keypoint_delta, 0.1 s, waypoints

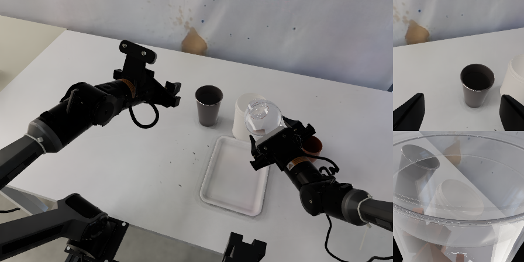R 185 544 415, -25 27 93, 81 -46 35, 84. L -77 437 477, 44 47 76, 86 3 -51, 70. Camera 727, 0 80 60, 100 0 0

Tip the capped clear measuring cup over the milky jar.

R468574506459461476455556486 L500501500505499496498499502
